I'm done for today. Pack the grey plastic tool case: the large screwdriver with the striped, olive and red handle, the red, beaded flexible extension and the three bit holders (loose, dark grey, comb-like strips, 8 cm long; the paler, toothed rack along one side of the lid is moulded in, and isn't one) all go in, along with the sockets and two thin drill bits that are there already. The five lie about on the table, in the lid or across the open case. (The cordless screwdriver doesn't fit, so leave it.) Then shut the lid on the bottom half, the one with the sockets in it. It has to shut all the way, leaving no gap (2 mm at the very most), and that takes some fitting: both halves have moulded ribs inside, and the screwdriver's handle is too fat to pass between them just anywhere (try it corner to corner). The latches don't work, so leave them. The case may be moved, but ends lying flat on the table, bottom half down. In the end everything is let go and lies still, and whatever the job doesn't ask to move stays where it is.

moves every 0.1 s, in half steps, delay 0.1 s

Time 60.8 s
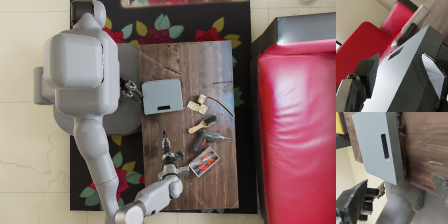C588 R482964226484568572505573432079e446835155 L453982272578494438467580451052e394908368

L459504539509492510528e445472525
L469500529507492509521e447474519
L480508527506492506507
Re523488508 L484510526506494506500
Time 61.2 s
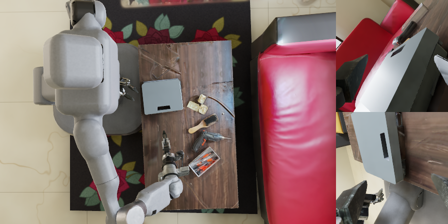C588 R481964226484568572505573432079e447834156 L446979275580497440466580451079e387905372

Re525486509 L484508526508494507500
L484508526508494507500
L485510524506494508500
L485512524507494509500
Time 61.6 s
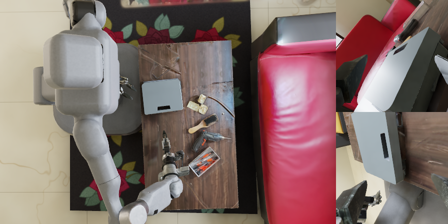C588 R482964226484568572505573432079e450833157 L444977277582499442467580451080e385903374

L484512526508494507500e461478508
Re525488509 L488512523506496506500e465482503
Re525488509 L491518520506496506500
L494518517507498505500
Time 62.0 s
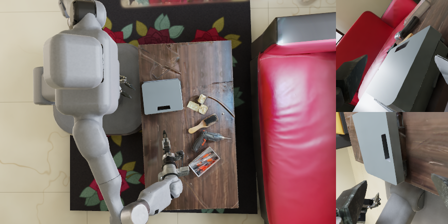C588 R482964226484568572505573432079e451832157 L443976279583501444466580451080e381901374

L492518516507498505500
L492518516507498505500
L492520516507498505500
L496514511
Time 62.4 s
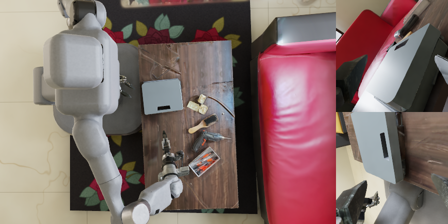C588 R481964226484568572505573432079e452831158 L443977280583502445466581452080e380901374

L497508508
L496506505
hold
hold
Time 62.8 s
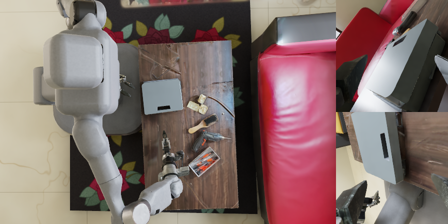C588 R481964226484568572505573432079e453831158 L442978281584504445465581453080e379900375

hold
hold
hold
hold
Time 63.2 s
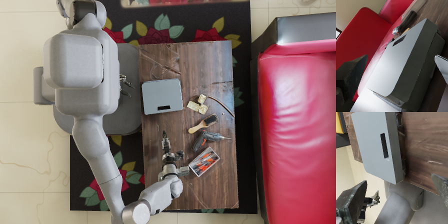C588 R481964226484568572505573432079e453831158 L442979281584504445465581453080e379900375

hold
hold
hold
hold
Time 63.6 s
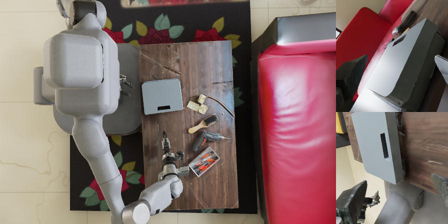C588 R481964226484568572505573432079e453831158 L442979281584504445465581453080e379900375

hold
hold
hold
hold
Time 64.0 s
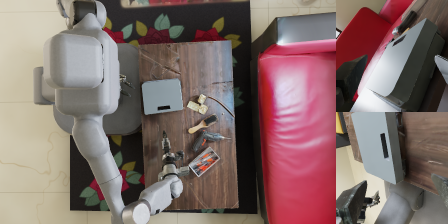C588 R481964226484568572505573432079e453831158 L442979281584504445465581453080e379900375

done
